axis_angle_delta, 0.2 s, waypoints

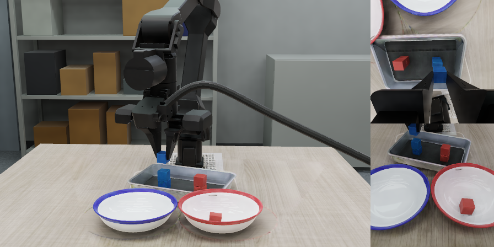R 154 -46 78, -3 1 -100, -35 -94 0, 16. Camera 1031 36 342, -97 -4 -23, -5 100 0

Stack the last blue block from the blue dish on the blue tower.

position: 0.2 0.1 0.0; rotation: 0.17 0.00 -0.99 0.4; gripper: 0.9
